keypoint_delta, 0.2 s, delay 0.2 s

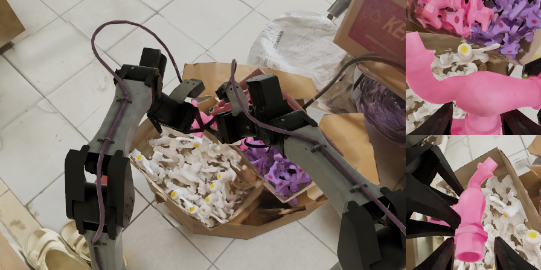R 36 766 377, -66 68 31, 72 45 53, 33. L -14 794 388, 61 79 -2, 67 -54 -51, 39. Camera 1299, 1 91 42, 100 -1 0

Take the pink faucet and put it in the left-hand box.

R530496519522529498538522498 L496524488449540517499495477
